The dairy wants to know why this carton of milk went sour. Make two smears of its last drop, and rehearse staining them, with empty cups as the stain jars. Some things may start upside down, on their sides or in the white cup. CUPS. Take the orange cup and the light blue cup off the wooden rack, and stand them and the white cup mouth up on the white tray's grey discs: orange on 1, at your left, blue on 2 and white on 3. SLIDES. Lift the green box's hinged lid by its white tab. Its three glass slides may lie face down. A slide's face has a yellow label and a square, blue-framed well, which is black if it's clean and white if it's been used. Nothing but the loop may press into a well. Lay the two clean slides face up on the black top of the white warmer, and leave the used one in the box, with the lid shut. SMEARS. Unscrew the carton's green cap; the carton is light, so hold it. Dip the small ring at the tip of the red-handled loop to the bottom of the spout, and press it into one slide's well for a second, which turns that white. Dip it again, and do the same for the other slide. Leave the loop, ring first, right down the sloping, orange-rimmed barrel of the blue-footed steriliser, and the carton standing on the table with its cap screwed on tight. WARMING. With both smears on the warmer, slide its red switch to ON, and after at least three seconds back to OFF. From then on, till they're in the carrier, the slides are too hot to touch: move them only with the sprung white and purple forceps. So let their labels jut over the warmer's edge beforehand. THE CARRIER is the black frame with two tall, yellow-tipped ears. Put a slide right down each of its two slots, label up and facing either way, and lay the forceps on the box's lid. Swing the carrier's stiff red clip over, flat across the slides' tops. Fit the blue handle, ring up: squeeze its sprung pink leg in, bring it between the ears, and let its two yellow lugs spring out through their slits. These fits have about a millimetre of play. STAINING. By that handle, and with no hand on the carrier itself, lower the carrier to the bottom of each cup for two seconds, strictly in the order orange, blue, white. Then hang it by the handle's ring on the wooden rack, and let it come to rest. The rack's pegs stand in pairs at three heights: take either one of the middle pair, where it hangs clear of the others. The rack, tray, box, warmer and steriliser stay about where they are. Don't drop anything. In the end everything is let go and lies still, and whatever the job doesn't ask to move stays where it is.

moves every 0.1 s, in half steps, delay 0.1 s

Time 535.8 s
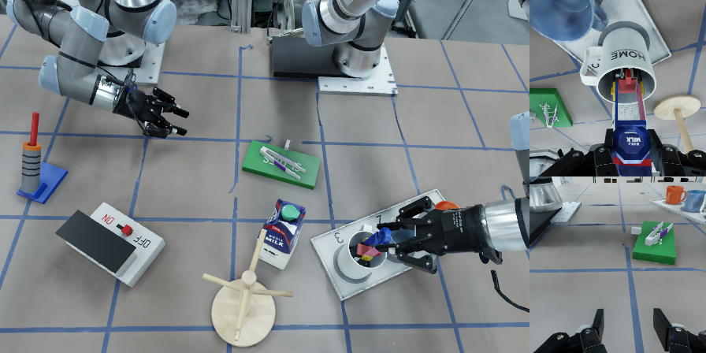C559 R465683397587550500500500400056 L566653308433573515476499403039

L502504501
L502504501
L502504501
L502504501
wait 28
L502490501
L502478501
L502466501
L503462499
L501454498
L501450498
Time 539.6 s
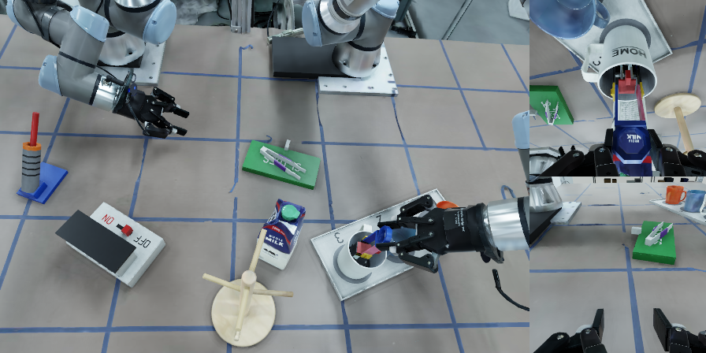C559 R465683397587550500500500400056 L566651309433573516476500403039

L501448498
L501446498
L501444498
L502442501
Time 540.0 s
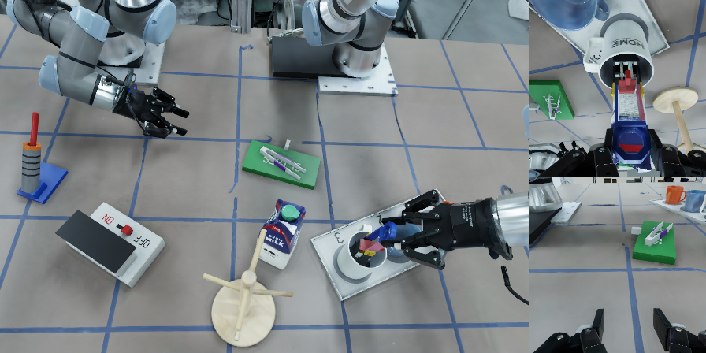C559 R465683397587550500500500400056 L566645309433573516476500403039

L502448501
L502448501
L503448499
L503446499
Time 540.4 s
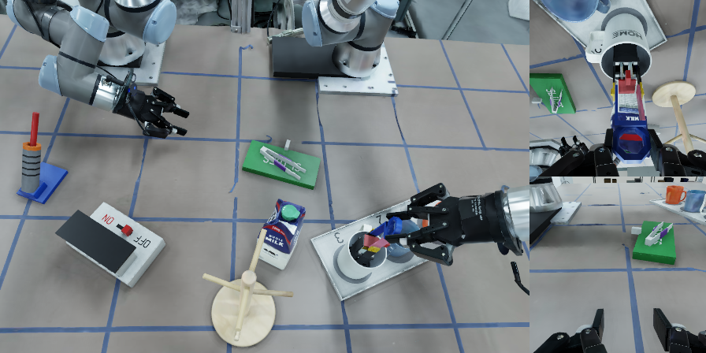C559 R465683397587550500500500400056 L566640309433573516476500403039

L501444498
L500444500
L500444500
L500454500
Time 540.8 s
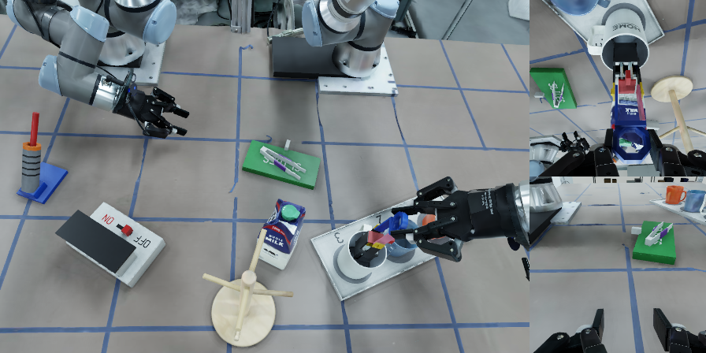C559 R465683397587550500500500400056 L566633308433573516476500403039

L500452500
L500452500
L500450500
L500458500
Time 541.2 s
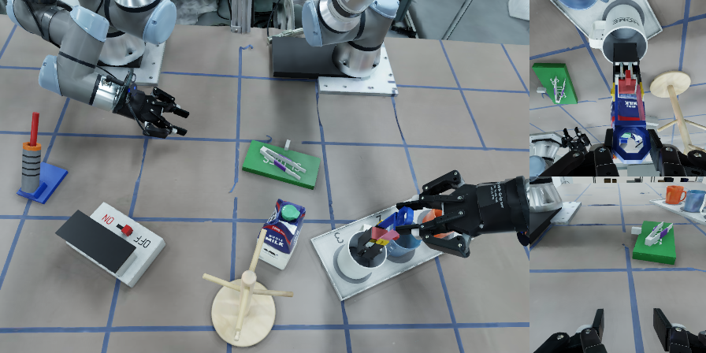C559 R465683397587550500500500400056 L566628308433573516476500403039

L500470500
L500480500
L500486500
L502490501
